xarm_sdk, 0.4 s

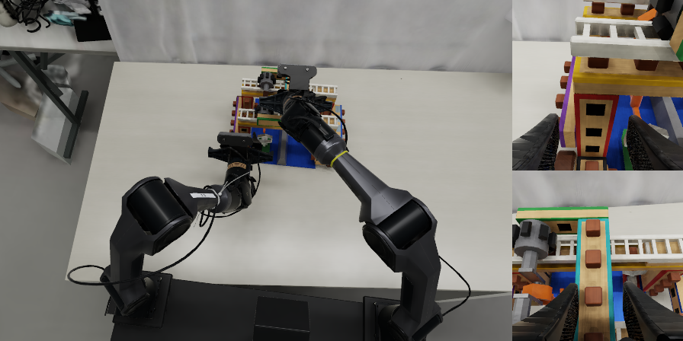R 475 -14 229, 71 1 -71, 3 -100 1, 33. L 413 104 118, 92 3 -40, 4 -100 0, 51. Camera -38 35 950, 39 3 -92, 11 -99 2
right.set_servo_cartesian([475.3, -14.4, 228.6, 178.8, -44.9, 2.8])
right.set_gripper_position(278)
left.set_servo_cartesian([412.9, 104.1, 117.8, 179.4, -66.6, 2.8])
left.set_gripper_position(434)

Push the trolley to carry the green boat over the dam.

right.set_servo_cartesian([466.2, -55.4, 265.7, 179.1, -44.0, 2.0])
right.set_gripper_position(286)
left.set_servo_cartesian([370.2, 107.6, 156.6, 169.4, -65.3, 9.8])
left.set_gripper_position(439)
